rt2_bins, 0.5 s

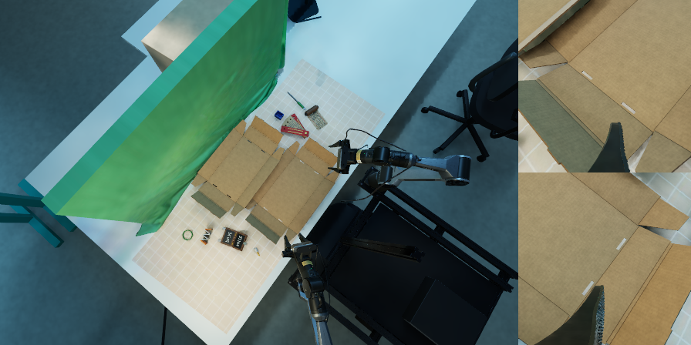R 250 -193 176, 59 23 -77, 59 -78 22, 89. L 166 186 134, 65 -43 -63, -67 -71 -21, 61. Camera 319 238 1218, 13 -16 -98, -78 -63 0

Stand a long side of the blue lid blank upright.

0 158 175 116 102 165 182 34 119 98 109 182 135 80 134
